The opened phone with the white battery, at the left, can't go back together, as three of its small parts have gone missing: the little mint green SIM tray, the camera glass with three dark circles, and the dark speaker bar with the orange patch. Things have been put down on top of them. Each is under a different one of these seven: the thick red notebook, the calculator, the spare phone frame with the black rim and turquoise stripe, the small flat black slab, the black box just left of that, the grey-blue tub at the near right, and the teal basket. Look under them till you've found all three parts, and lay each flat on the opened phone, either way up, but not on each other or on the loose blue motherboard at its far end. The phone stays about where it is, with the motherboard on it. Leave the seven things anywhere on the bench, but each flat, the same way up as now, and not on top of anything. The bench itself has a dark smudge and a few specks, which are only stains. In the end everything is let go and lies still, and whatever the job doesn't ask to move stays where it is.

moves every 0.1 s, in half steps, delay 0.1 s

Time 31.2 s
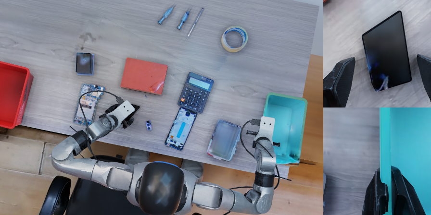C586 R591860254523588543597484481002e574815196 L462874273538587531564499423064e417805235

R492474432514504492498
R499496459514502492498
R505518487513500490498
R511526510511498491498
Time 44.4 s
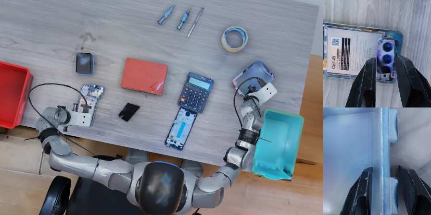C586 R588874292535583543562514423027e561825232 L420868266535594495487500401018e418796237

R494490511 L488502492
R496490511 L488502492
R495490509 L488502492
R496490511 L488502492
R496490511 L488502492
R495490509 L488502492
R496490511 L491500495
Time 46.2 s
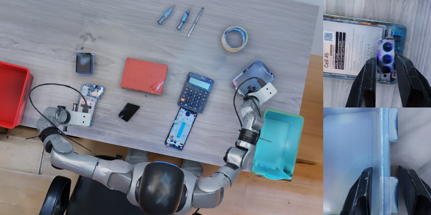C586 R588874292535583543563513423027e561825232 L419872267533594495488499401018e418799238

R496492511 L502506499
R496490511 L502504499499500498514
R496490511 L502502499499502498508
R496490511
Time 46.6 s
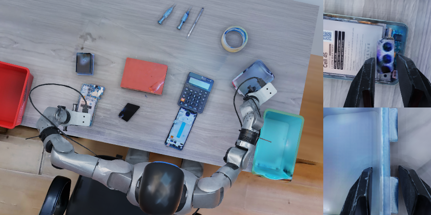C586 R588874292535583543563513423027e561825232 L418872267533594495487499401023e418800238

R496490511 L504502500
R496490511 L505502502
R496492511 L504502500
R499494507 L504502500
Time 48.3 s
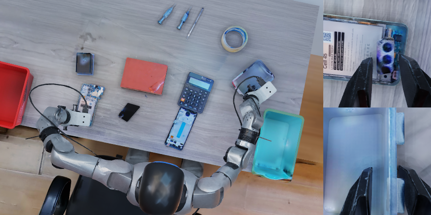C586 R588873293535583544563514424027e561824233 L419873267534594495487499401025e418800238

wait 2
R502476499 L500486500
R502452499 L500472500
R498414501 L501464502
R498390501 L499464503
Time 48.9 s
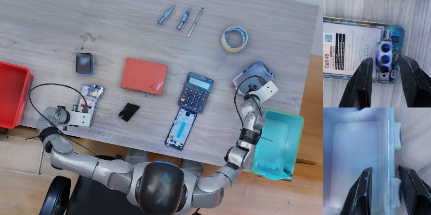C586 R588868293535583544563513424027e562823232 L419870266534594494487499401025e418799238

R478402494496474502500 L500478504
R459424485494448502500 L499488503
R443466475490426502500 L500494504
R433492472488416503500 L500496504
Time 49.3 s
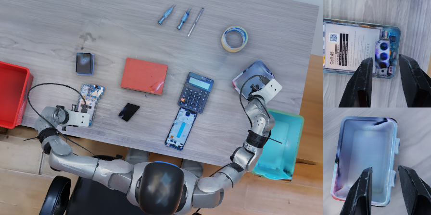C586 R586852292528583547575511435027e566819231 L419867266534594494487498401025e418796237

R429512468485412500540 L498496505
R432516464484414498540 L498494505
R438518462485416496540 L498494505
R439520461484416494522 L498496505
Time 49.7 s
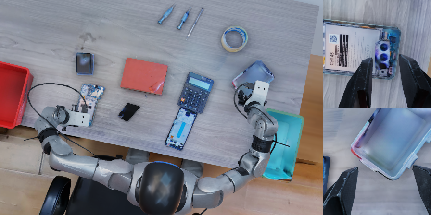C586 R575852288502587550598509480065e571813227 L419867266534594494487498401025e418796237

R439516465488416492510 L497496503
R439516465490416491500 L497496503
R441516465492416491500 L497496503
R444514466493416488500 L497496503
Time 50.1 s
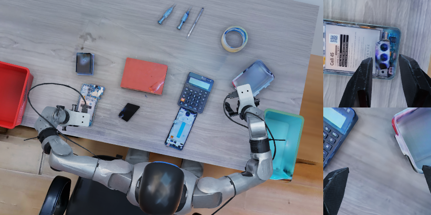C586 R565854283482590539595506530081e574807225 L419867266534594494487498401025e418796237

R444512468496416486500 L497496503
R446512467498418486500 L497496503
R449512468499418487500 L497496503
R450510470501418487500 L497496503
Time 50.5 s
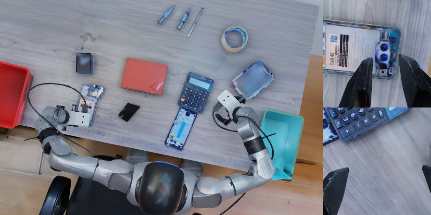C586 R554856278471593525568502573081e574803225 L419867266534594494487498401025e418796237

R452510471503416486500 L497496503
R450510471505416487500 L497496503
R449510472508416488500 L497496503
R449510472508418488500 L497496503
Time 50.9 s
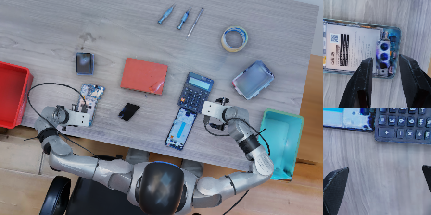C586 R544858273469594510523497597081e574803227 L419867266534594494487499401025e418796237

R449510472510418489500 L497496503
R447510473510418489500 L497498503
R449510472511416491500 L497498503
R447510473512416493500 L499498503
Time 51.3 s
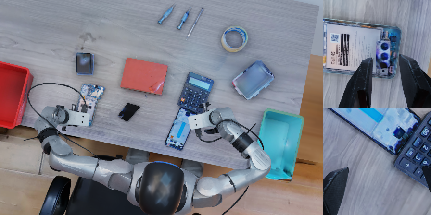C586 R532860268471596500473492596081e572804231 L419867266534594494487499401025e418796237

R449510474515418494500
R448510475515418495500
R449514474515418495500
R449518472514416498500
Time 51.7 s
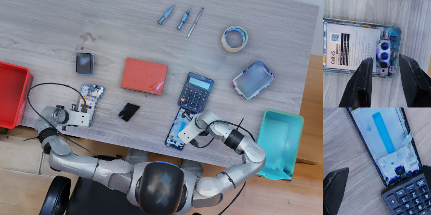C586 R521861262475597494429486569081e568806236 L419867266534594494487499401025e418796237

R466524482510440498500
R482528495506466499500
R498520505504490498500
R501510506
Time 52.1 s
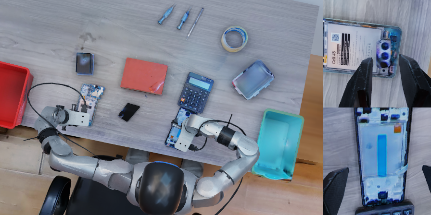C586 R514865258479597491410484540081e564809240 L419867266534594494487499401025e418796237

R502504506
R501502506
R501502506
R501500506
R501500506
R501500506
R501500506
R501502506
R500500504
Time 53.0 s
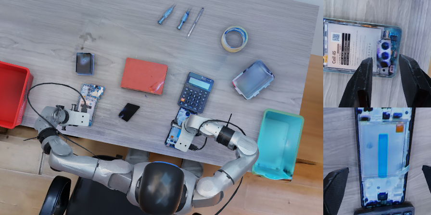C586 R514866258479597491410484540081e564809240 L419867266534594494487499401025e418796237

R500500504
R500498504
R499498503
R499514503500500500500
R498530501500498500500
R498534501
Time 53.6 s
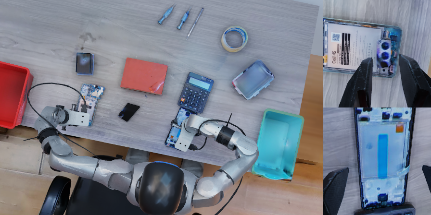C586 R514867258479597491410484540081e563810240 L419867266534594494487499401025e418796237

R501530502
R496518506
R488512507
R482506510
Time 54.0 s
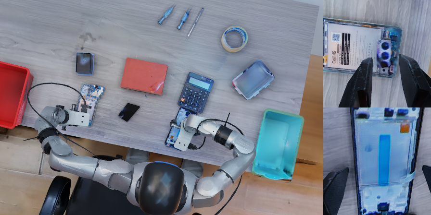C586 R513872259479597491409484539081e562812241 L419867266534594494487499401025e418796237

R481502512
R483506512499502492500
R488512507495504483500
R497512503491504480500
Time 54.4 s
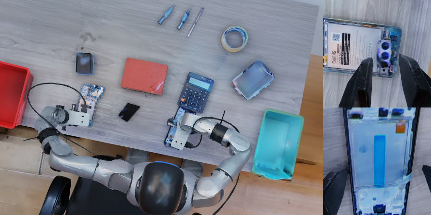C586 R511872260483598490408488537081e559813243 L419867266534594494487499401025e418796237

R503510501493504483500
R503508501494504492480
R500506500498504496480
R498504501500504500488
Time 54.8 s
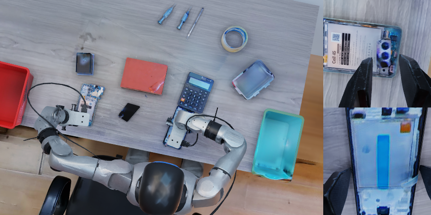C586 R510873260492599486407498538074e555814245 L419867266534594494487499401025e418796237

R500504500500504500489
R500504500500502500489
R500504500498502501489
R500504500
R500504500
hold
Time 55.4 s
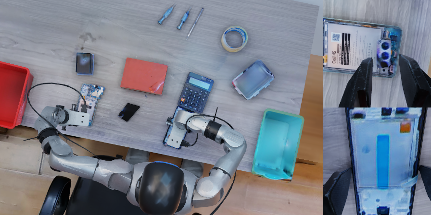C586 R510873260492599486407498538073e554814246 L419867266534594494487499401025e418796237

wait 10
R498502494
R495498489
R494486481
R491474475500498500490
R497434484
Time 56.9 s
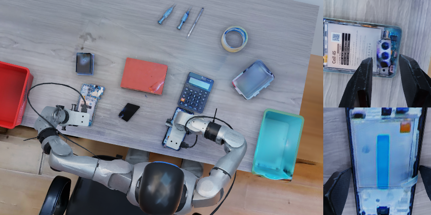C586 R510873258492599486408498539073e555813245 L419867266534594494487499401025e418796237

R501400493500502500490e519434509
R550412494501520502490e557426480
R592448482497536503490
R627482475494548502490
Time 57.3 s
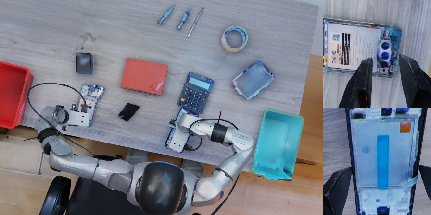C586 R516859257492599488411499545073e561804243 L419867266534594494487499401025e418796237

R625490481498544505490
R620494485502542504490
R615494489502540504490
R595500493502534504490
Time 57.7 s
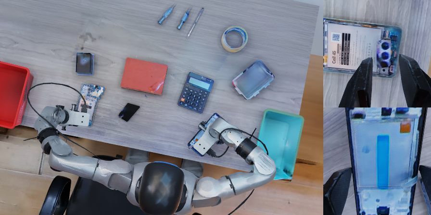C586 R541858253489599489427500569073e575796226 L419867266534594494487499401025e418796237

R582504497502530504490
R555534500502520504490
R539560500501516502490
R522574501500508500490
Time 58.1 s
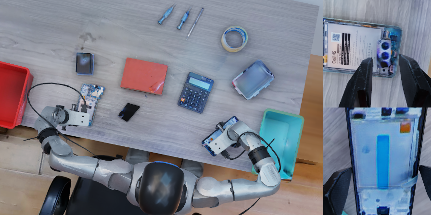C586 R553861252485599491439498579073e577794218 L419867266534594494487499401025e418796237

R518572501501506497490
R512550503
R512530502
R512512502
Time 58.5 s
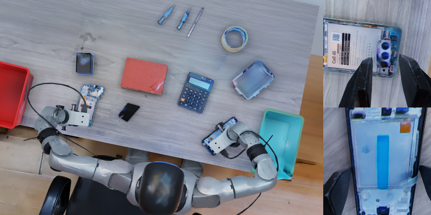C586 R555872252485598492440497580073e576800221 L419867266534594494487499401025e418796237

R508506499
R508504499499502498514
R506502499499502498509
R506502499499502498507
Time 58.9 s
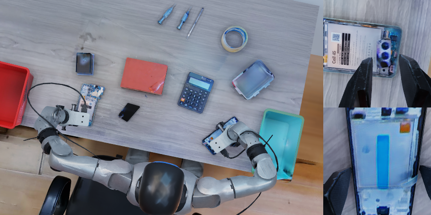C586 R555873253485599492440497580077e576801221 L419867266534594494487499401025e418796237

R506502498
R506502498
R506502498
R506502498
R506502498
R504502498
R504500500
R504500498
R504500498
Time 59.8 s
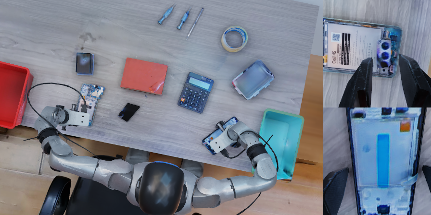C586 R555873253486599492441497580081e576800221 L419867266534594494487499401025e418796237

hold
R504502500
R504502498
R504500498
R504500498
R504500498
R506500499
R504500500
R503478503498504501500 L503476501500498500474
R501456506498508501500 L505454502500498500474
R486448543496532515500 L552450519500490496487
R470456576493556525500 L602464534498484490500
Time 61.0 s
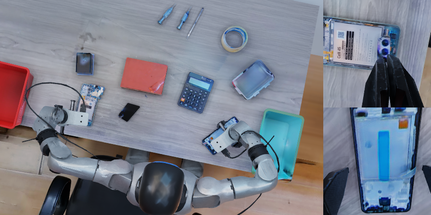C586 R556869253485599492443498582081e576799221 L419862267533594496488500401000e418793235

R465470600493574534500 L638484542496480486500
R470476607495582535500 L648496545496476486500
R473480612501582537484 L652500547499476487500
R473478614505582537484 L654500548499476487500
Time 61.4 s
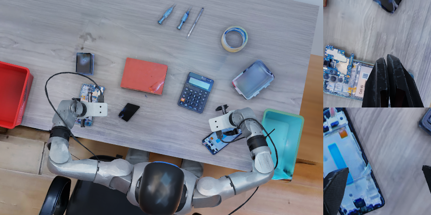C586 R550865268465594497480495598078e574802227 L441858275540592500500500400000e419790236

R474480616511582535490 L650500548499476487500
R473482619514582533500 L647498547500474489500
R485498585512558523500 L645496548502474488500
R496512550506534515500 L645496548502474488500e560572583
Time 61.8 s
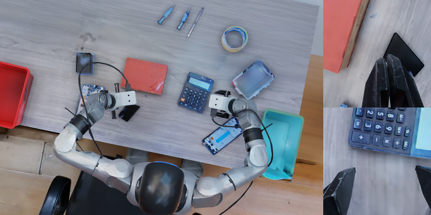C586 R546864285451585520526492596065e570807232 L467859284546588506515499401000e423798246

R503508523504514505500 L645496548502476488500e579576581
R502498514503506503500 L645488557505474487500
R500492511 L637484565509472490500
R501492508 L638486562509472490500
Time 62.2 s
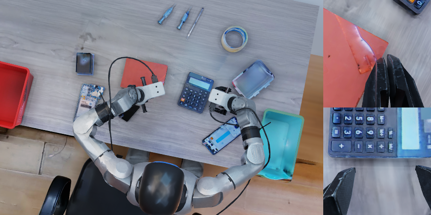C586 R546867289451583526535492593065e569809233 L493860291550585513528498404000e436810260

R500492509 L613510549507478491500
R499490507 L585534539505482491500
R499492507 L545536528507490495500
R501492506 L525530517507496497500
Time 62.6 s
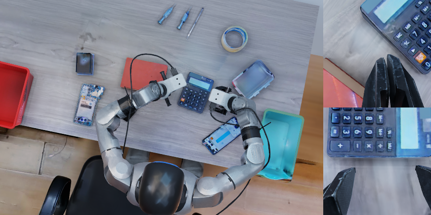C586 R546867289451583526536492593065e569809234 L511865298552583520541497409000e452817265

R501492506 L513510510506502498500
R501492508 L517496504505504496500
R501492508 L519486503505504496500e508506499
R501492508 L520484500507504495500
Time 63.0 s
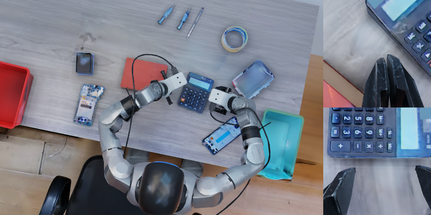C586 R546867289451583526535492593065e569809234 L511869300550584523543498410000e454819265

R499492507 L520482500505504496500
R499492507 L520482500505506496500
R499492507 L518482501505506496500
R499492507 L520482502505506496500
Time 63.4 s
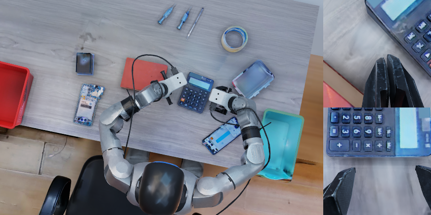C586 R546867289451583526536492593065e569809234 L511870299550584523543498410000e454820264

R499492507 L520482502507504495500
R499492507 L519482503507504495500
R499492507 L520482502505504496500
R498492505 L522482499505506496500
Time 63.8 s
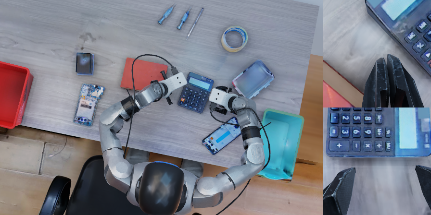C586 R546866289451583527536492593065e569809234 L511870299550584523543499410000e454820264

R498494505 L520482500505506496500
R498494505 L520482500505504496500
R500494504 L520482500505504496500
R500494504 L520482500505504496500
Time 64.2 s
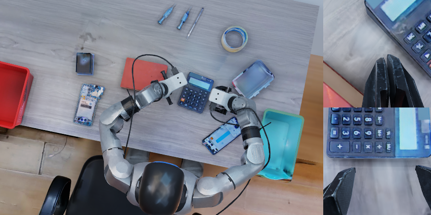C586 R546866289451583526536492593065e569809234 L511870299550584523543499410000e454820264

R500494504 L520482500504506494500
R500494504 L520482502504506494500
R500494504 L520482502504506494500
R500496504 L519482503505504496500
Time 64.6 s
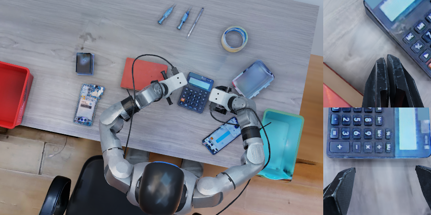C586 R546866289450583527536492593065e569809234 L511870299550583522543498410000e454820264

R502496504 L519482503507504495500
R502496504 L519482503507504495500
R502498504 L520482500505504496500
R502498504 L520482500505504496500
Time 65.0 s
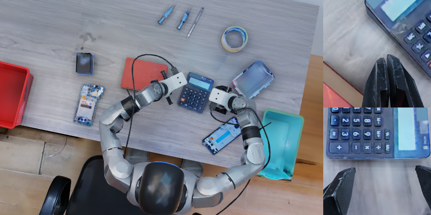C586 R546866289450582527536491593065e569809234 L511870300550583522543498410000e454820264

L520482500505504496500
L520482500505506496500
R499498503 L522482499505506496500
L522482499505506496500
L520482500505506496500
R498510501 L526492500505506496500
R499522503 L530504498505506496500
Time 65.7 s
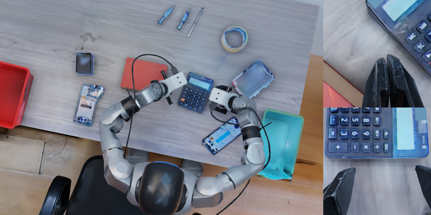C586 R546866290450582527536491593065e569810234 L511870300550584523543499410000e454821264

R501532502 L533512501507504495500
R506534498 L530512500505504496500
R504534498 L530512500505504496500
R499532498 L528512499505504496500
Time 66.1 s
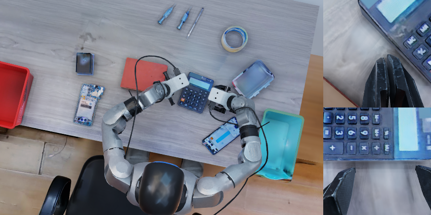C586 R545870290449582528536491593065e567812235 L513874299550583523543499410000e456822264

R489526500 L534504494505504496500
R484516503 L539498490503506497500
R479510502 L539498485
R480508504 L537498484
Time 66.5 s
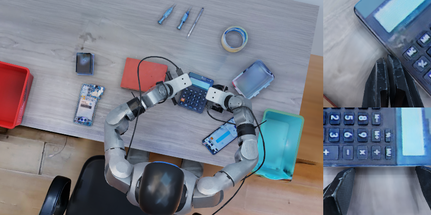C586 R543873291450582528537491593065e565814236 L516875300552582525543500410000e459823264

R477504503 L535498480
R473502503 L536498478499506498500
R470496502 L537492475498508496500
R469492503503494501500 L538486472498508496500
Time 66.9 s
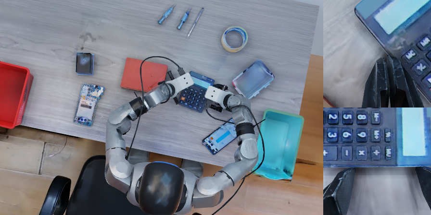C586 R544873292453584528539492592065e565814237 L517875301549583527545503411000e461823264

R469480503503494503500 L537474471498510494500
R469468503502492506500 L537464471495510493500
R471470504502492506500 L540464472496512491500
R471466504505494507500 L543454475499512487500
